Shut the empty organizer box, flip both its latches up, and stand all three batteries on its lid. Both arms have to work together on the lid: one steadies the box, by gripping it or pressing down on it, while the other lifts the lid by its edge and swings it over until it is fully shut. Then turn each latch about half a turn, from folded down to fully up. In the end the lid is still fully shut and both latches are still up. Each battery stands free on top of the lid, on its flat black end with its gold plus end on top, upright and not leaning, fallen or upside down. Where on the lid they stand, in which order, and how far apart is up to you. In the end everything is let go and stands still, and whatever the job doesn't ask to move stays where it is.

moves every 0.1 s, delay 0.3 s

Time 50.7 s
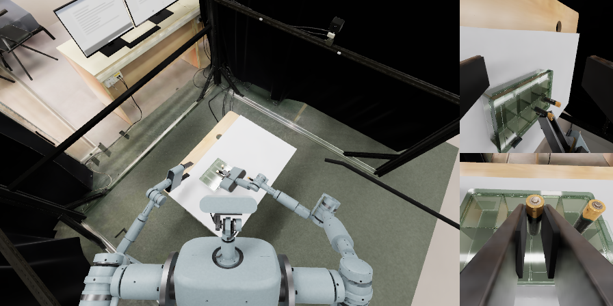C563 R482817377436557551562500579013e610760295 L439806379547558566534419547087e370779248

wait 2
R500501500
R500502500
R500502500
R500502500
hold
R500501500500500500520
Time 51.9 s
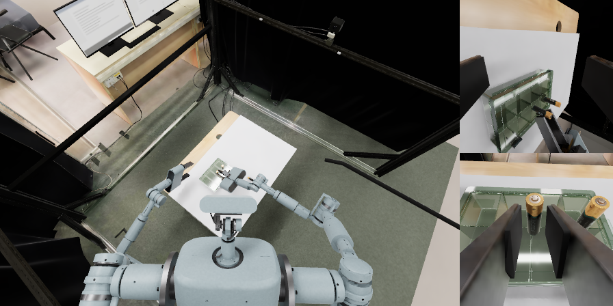C563 R482818377436557551562500579032e610760295 L439806379547558566534419547087e370779248

R508486494
R516481492499500498500
R522477492497500496500
R537481496492500488500
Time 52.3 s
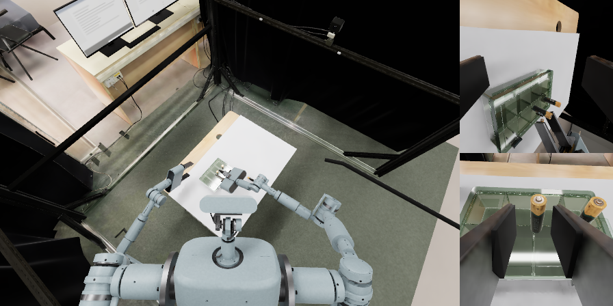C563 R484814374436558550561500579032e613759296 L439806379547558566534419547087e370779248

R549486500488499481500
R557496506485498476500
R561506508482498472500
R559517510482499471500
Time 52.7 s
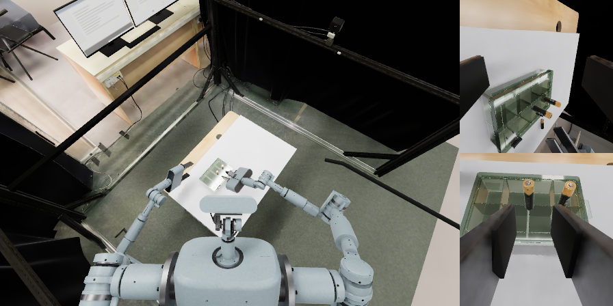C563 R499808371447574541561500579032e618751302 L439806379547558566534419547087e370779248

R552524508481498472500
R541529505482498475500
R530529504484499478500
R517522502489499485500
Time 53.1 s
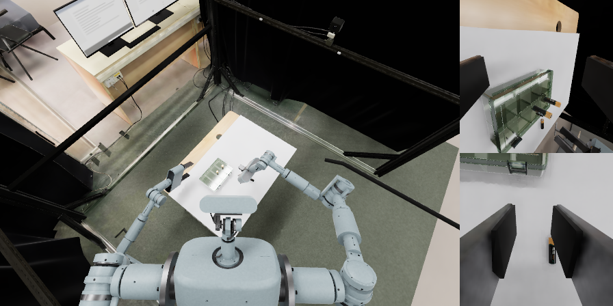C563 R526817372484598514557498582032e611737314 L439806379547558566534419547087e370779248

R506513501493499491500
R503507500497500496500
hold
hold
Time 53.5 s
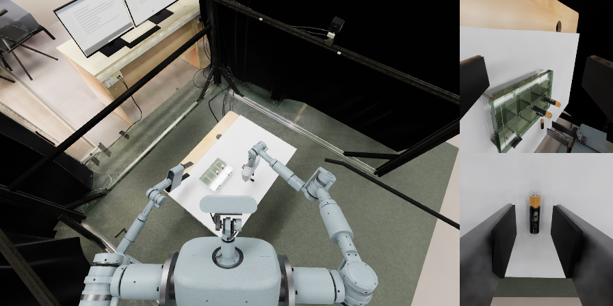C563 R535826373507600496555500583032e595732319 L439806379547558566534419547087e370779248

hold
hold
R502503500
R503506499
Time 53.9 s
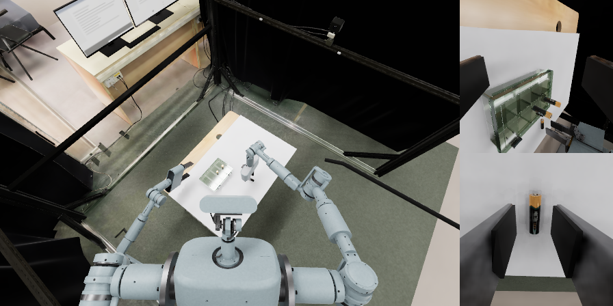C563 R535827373508600495555499583032e591731319 L439806379547558566534419547087e370779248

R503511499500502500500
R504516498
R503516498
R502515499
R501511499
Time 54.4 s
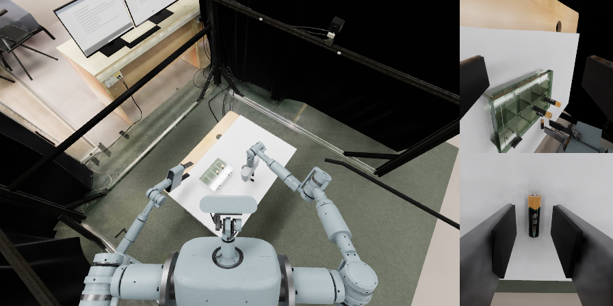C563 R535830373508600496557499582032e591732319 L439806379547558566534419547087e370779248

R500508499
R500505500
R500504499
R500502500500500500475
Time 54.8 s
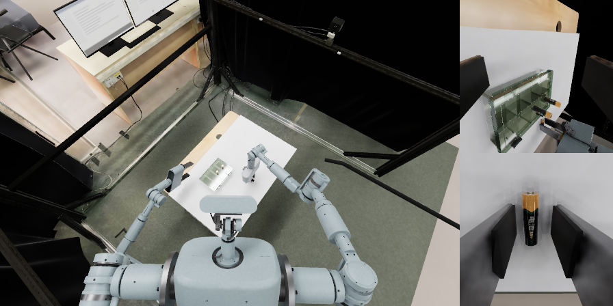C563 R537835373508600496557499582032e591734318 L439806379547558566534419547087e370779248

R500501500500500500475
R501502498500500499490
R500499498500500500495
R500495500500500500495
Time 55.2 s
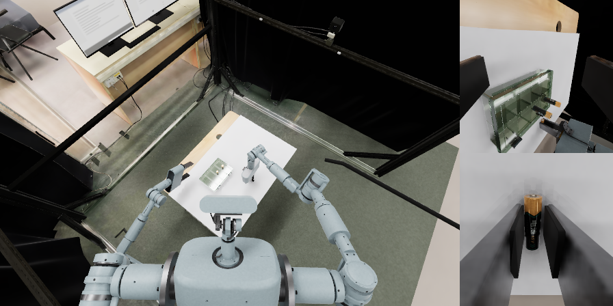C563 R537836373508600496557499582013e590734317 L439806379547558566534419547087e370779248

R500491501500500500495
R498483500504502502490
R496476500508503504490
R491473497515505507490
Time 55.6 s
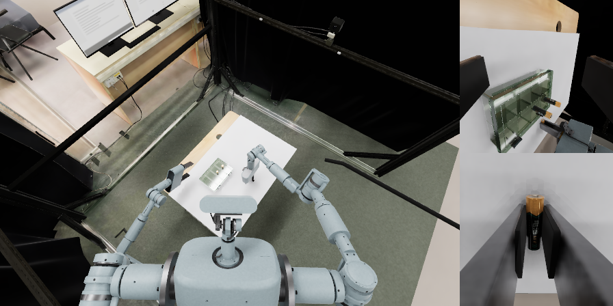C563 R536835372508600495557499582013e593735317 L439806379547558566534419547087e370779248

R484471495521508510490
R471472489525508513490
R459473486528509516490
R449477483527509518490
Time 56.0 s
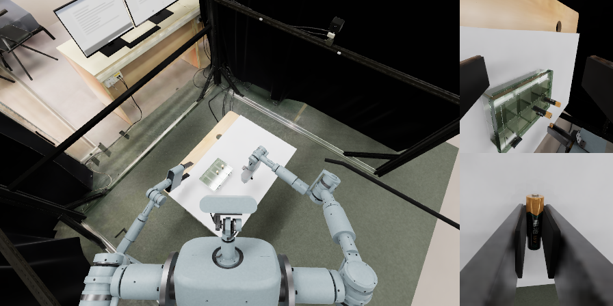C563 R531822372499599517565488575013e605737315 L439806379547558566534419547087e370779248

R443481480526508518490
R442488481525507518490
R439491481523505519490
R445497486521504519490
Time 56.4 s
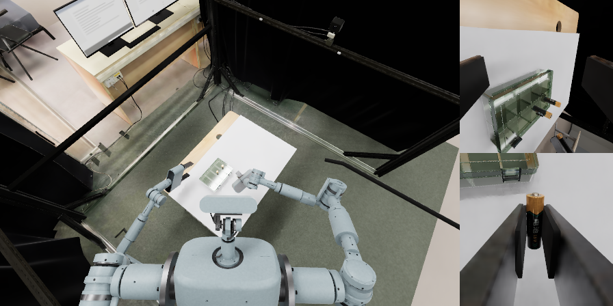C563 R512812368483580557580477555013e611746308 L439806379547558566534419547087e370779248

R449501489520503519490
R458505494519503517490
R462507497518502517490
R471510502516501516490
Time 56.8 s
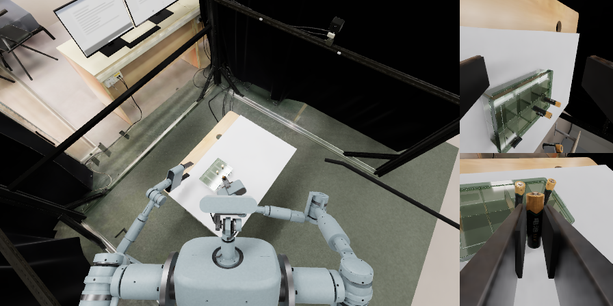C563 R488808364469548582589485543013e600761295 L439806379547558566534419547087e370779248

R477512505514501514490
R485512506510501510490
R490512503507500507490
R496510502504500503490
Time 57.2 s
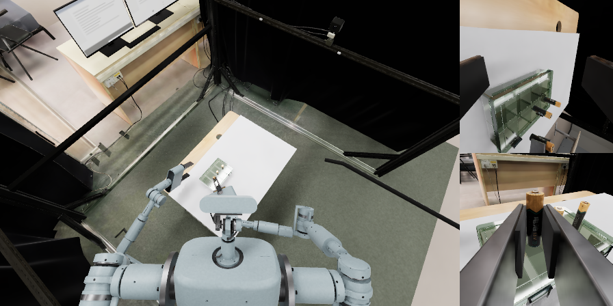C563 R476811367464518592593497537013e588770282 L439806379547558566534419547087e370779248

R498510499
R499507499
R499506499
R500504500
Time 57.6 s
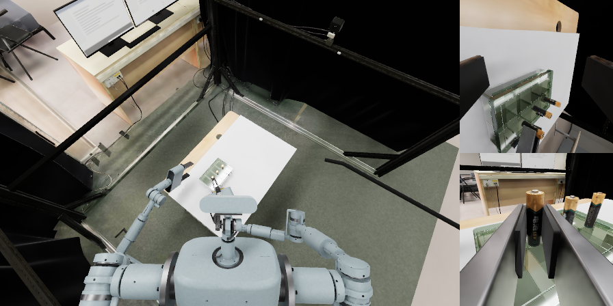C563 R474816368463510592593500537013e581771279 L439806379547558566534419547087e370779248

R500503500
hold
hold
hold
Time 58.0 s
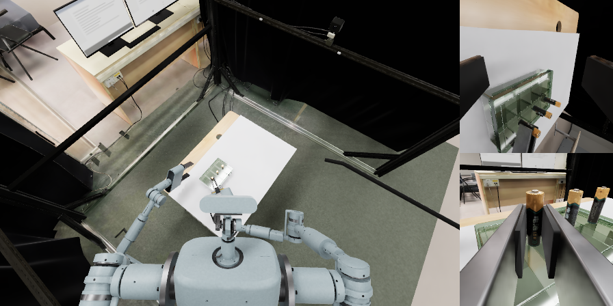C563 R474818368463510592593500537013e580771278 L439806379547558566534419547087e370779248

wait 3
R500501500
R499502500
hold
hold
R501501500500500500520
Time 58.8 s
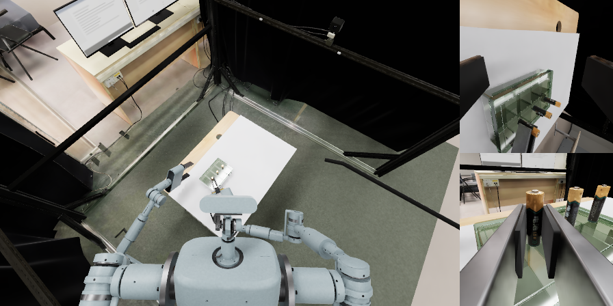C563 R473818368463510592593500537013e579771278 L439806379547558566534419547087e370779248

R501501500500500500520
R501499498500500500510
R501498496
R503496492
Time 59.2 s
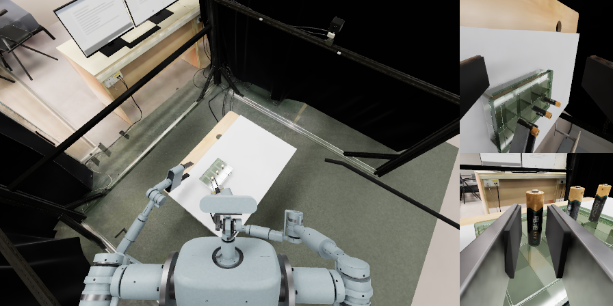C563 R473818368463510592593500537032e580771278 L439806379547558566534419547087e370779248

R506493488e514506492
R509489481e520508490
R511486476
R513482472
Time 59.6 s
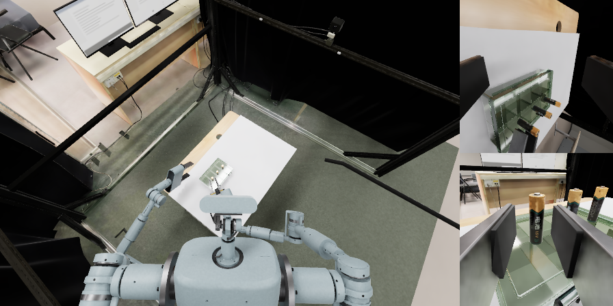C563 R474817364463510592593500537032e583772276 L439806379547558566534419547087e370779248

R514479469
R511484476
R508490484
R504495492
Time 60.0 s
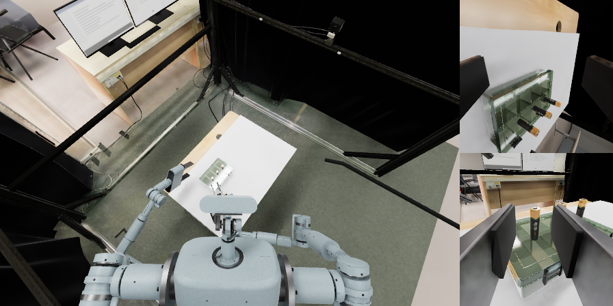C563 R479808353463509592593500537032e591775273 L439806379547558566534419547087e370779248

R501499498
hold
hold
hold
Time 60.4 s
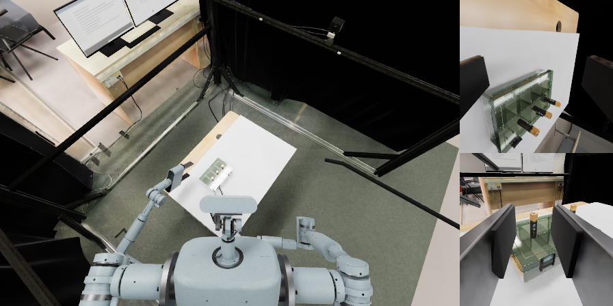C563 R481806349463509592593500537032e595776271 L439806379547558566534419547087e370779248

hold
hold
hold
hold
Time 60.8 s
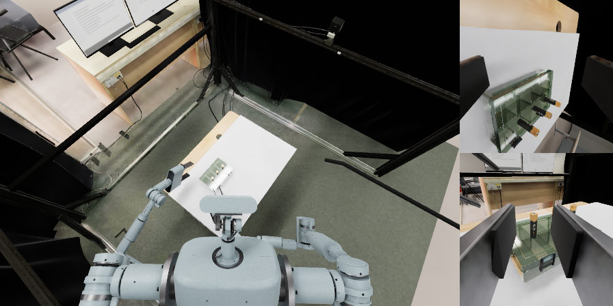C563 R481806349463509592593500537032e595776271 L439806379547558566534419547087e370779248

hold
hold
hold
hold
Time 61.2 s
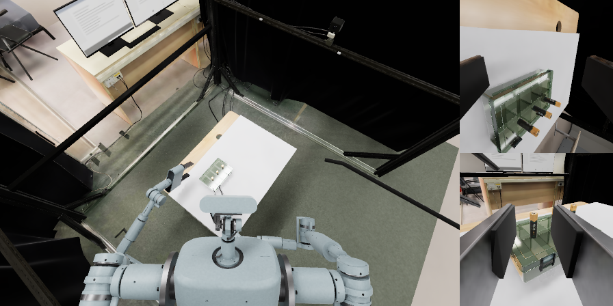C563 R481806349463509592593500537032e595776271 L439806379547558566534419547087e370779248

hold
hold
hold
hold
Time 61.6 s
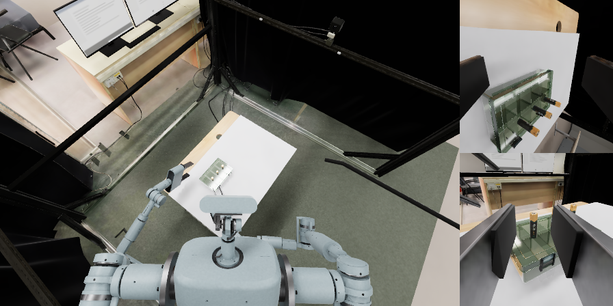C563 R481806349463509592593500537032e595776271 L439806379547558566534419547087e370779248

done
